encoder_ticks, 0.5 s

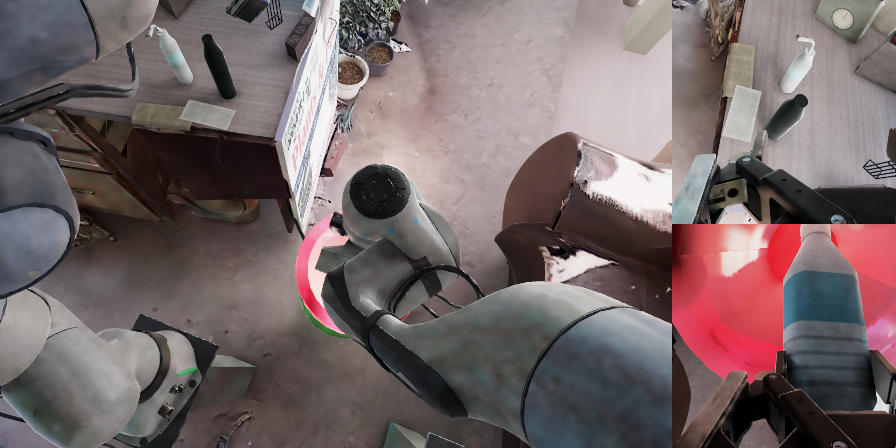R joints 25 2 19 -142 -13 151 54, 371 12 324, 16 3 -99, -1 100 3, 63. L joints -16 12 1 -91 44 93 46, 619 353 603, 6 70 -71, 91 24 32, 88. Camera 124 -16 1041, 34 13 -93, 35 -94 0
2328,2068,2263,429,1900,3771,2666,63,1866,2187,2057,1011,2544,3103,2575,88

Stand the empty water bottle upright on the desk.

2323,2033,2199,582,2208,3490,2467,23,1872,1845,2027,701,2303,3350,2323,88
